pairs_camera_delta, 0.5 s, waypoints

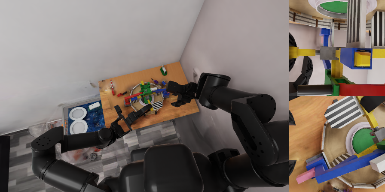R 180 20 817, -26 23 94, 20 -94 29, 52. L 35 66 824, 82 -54 18, -4 -36 -93, 16. Camera 908, -1 -31 -95

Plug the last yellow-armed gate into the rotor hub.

R: position x=+0 y=+0 z=+0 rotation rx=+0.1 ry=+0.0 rz=+0.0 grip=+1 | L: position x=-1 y=-6 z=+2 rotation rx=+0.1 ry=+0.0 rz=+0.1 grip=-16
